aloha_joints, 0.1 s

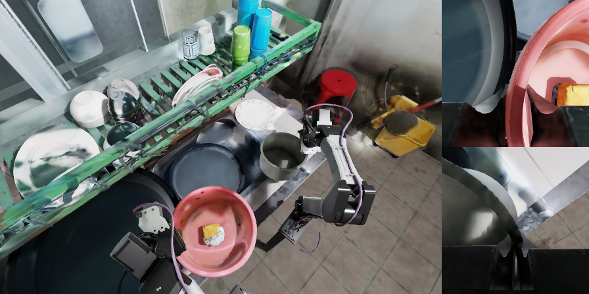R joints -51 68 58 -54 -3 -4, 160 -416 138, 31 -30 -90, -72 -69 -2, 2. L joints 9 71 82 -68 37 21, 265 180 266, 53 -51 -67, -47 -84 27, 20. Camera 72 188 966, 37 -39 -84, -73 -68 0
[0.158, 1.234, 1.423, -1.180, 0.638, 0.363, 0.23, -0.896, 1.188, 1.009, -0.951, -0.054, -0.070, 0.03]

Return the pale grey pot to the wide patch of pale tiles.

[0.047, 1.195, 1.365, -1.038, 0.529, 0.209, 0.00, -0.967, 1.283, 1.088, -0.877, -0.076, -0.089, 0.00]
